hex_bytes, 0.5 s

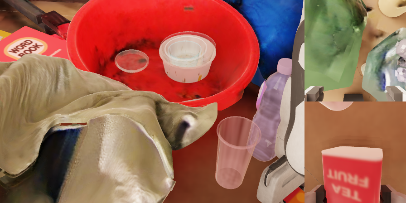R 296 728 500, 4 97 -23, 76 12 64, 57. L -397 317 -293, -2 100 4, 51 -3 86, 78. Camera 781, 0 68 74, 100 -1 0

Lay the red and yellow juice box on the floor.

7FD8017FE7FA7F68094F5800800800800800800000
